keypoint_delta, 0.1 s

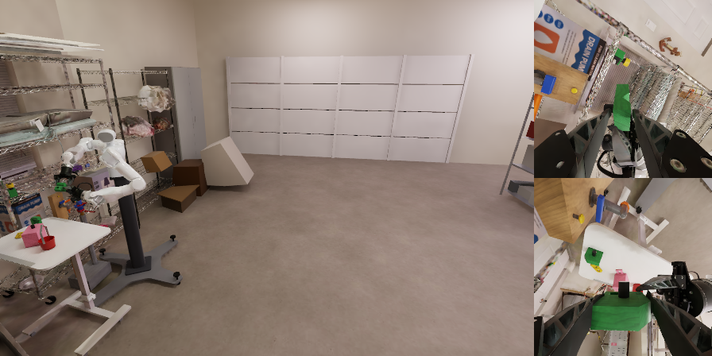R -1567 813 1966, 8 70 -71, 98 7 18, 68. L -1527 823 1946, -95 -25 16, 15 -87 -48, 37. Camera 1026, 0 35 94, 100 0 0

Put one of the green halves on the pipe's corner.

R500500500540503508460497492 L529508495500497499499505503
